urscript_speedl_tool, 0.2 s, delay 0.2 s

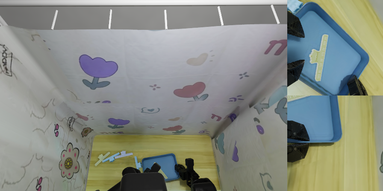R 245 1423 199, -28 82 51, 96 22 17, 2. L 61 1375 140, 27 91 32, 76 0 -65, 50. Camera 1446, -1 87 50, 100 1 0

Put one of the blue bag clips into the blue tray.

speedl(in_tool([0.000, 0.000, 0.000, 0.00, 0.00, 0.00]), a=5) # right
rq_move(255) # right
speedl(in_tool([-0.041, -0.132, -0.020, 0.21, 0.02, -0.43]), a=5) # left
rq_move(118) # left
